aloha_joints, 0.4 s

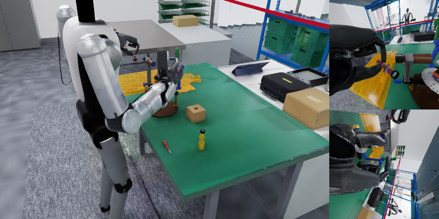R joints -14 -14 30 -94 -15 4 -18, 380 -86 325, 4 99 15, 95 -8 29, 30, tips 71 132 67, 40 133 143, 26 99 68, 2 107 72, -20 113 68. L joints -3 14 -1 -141 -40 -62 21, 323 218 272, 28 -29 -92, -86 34 -37, 8, tips 44 -127 76, 7 -121 141, -8 -97 68, -29 -99 69, -49 -97 67. Camera -161 -1176 768, 38 77 -51, 90 -44 0
[-0.048, 0.248, -0.010, -2.461, -0.700, -1.084, 0.370, 0.09, 0.044, -0.127, 0.076, 0.007, -0.121, 0.141, -0.008, -0.097, 0.068, -0.029, -0.099, 0.069, -0.049, -0.097, 0.067, -0.251, -0.243, 0.520, -1.647, -0.255, 0.063, -0.313, 0.29, 0.071, 0.132, 0.067, 0.040, 0.133, 0.143, 0.026, 0.099, 0.068, 0.002, 0.107, 0.072, -0.020, 0.113, 0.068]

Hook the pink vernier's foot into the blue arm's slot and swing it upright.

[-0.089, 0.080, 0.023, -2.419, -0.496, -1.032, 0.429, 0.00, 0.044, -0.127, 0.076, 0.007, -0.121, 0.141, -0.008, -0.097, 0.068, -0.029, -0.099, 0.069, -0.049, -0.097, 0.067, -0.251, -0.243, 0.520, -1.647, -0.255, 0.063, -0.313, 0.33, 0.070, 0.132, 0.066, 0.040, 0.133, 0.143, 0.026, 0.099, 0.068, 0.002, 0.107, 0.071, -0.020, 0.113, 0.068]
